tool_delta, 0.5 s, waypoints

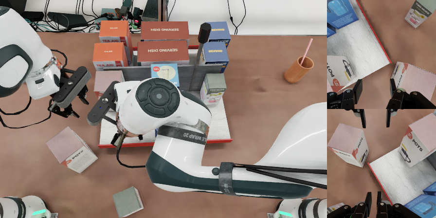R -121 609 226, -35 92 19, 45 -1 89, 14. L -270 621 305, 18 98 -11, -43 -2 -90, 52. Camera 926, 1 90 44, 100 -2 0

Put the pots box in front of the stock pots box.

R570372636484519533499 L386585562497486540500
